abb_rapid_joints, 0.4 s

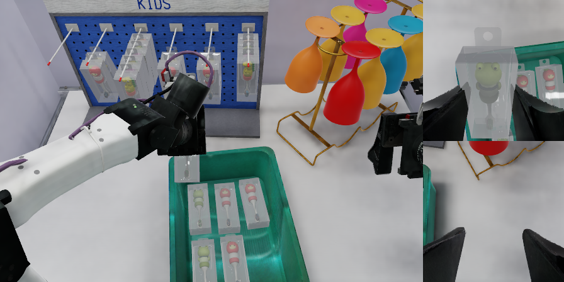R joints -3 49 60 -45 -7 -4, 256 -298 274, 85 7 -53, 9 -100 0, 66. L joints -38 94 79 -37 -23 -31, 351 86 182, 69 -5 -72, -1 -100 6, 48. Camera -122 -4 751, 65 5 -76, 2 -100 -4
T_ROB_R: MoveAbsJ [-3.3,49.0,60.5,-44.6,-7.3,-3.7], vmax, fine, tool0;
T_ROB_R: g_MoveTo 65.7;
T_ROB_L: MoveAbsJ [-37.6,93.7,79.4,-36.6,-22.7,-31.0], vmax, fine, tool0;
T_ROB_L: g_MoveTo 48.3;

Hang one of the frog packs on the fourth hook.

T_ROB_R: g_MoveTo 65.8;
T_ROB_L: MoveAbsJ [-35.6,80.1,58.7,-0.7,-26.5,-15.0], vmax, fine, tool0;
T_ROB_L: g_MoveTo 34.5;
